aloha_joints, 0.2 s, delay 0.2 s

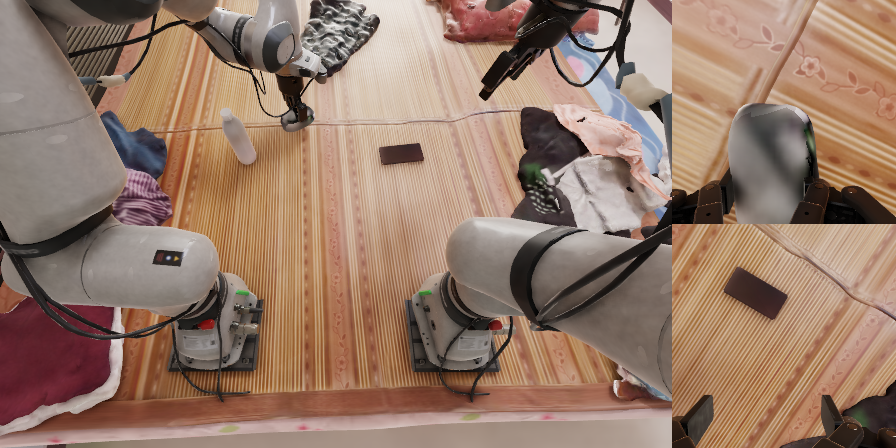R joints -12 -32 2 -146 3 121 -49, 399 -350 329, 11 2 -99, 60 -80 5, 89. L joints -2 28 -13 -115 11 141 36, 582 127 75, -1 0 -100, -86 -51 1, 54. Camera -96 -6 712, 41 0 -91, 0 -100 0
[-0.042, 0.496, -0.235, -2.002, 0.186, 2.467, 0.630, 0.60, -0.201, -0.555, 0.033, -2.555, 0.058, 2.107, -0.859, 1.00]

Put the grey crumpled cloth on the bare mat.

[-0.150, 0.377, -0.271, -2.224, 0.191, 2.572, 0.462, 0.16, -0.201, -0.555, 0.033, -2.555, 0.058, 2.107, -0.859, 1.00]
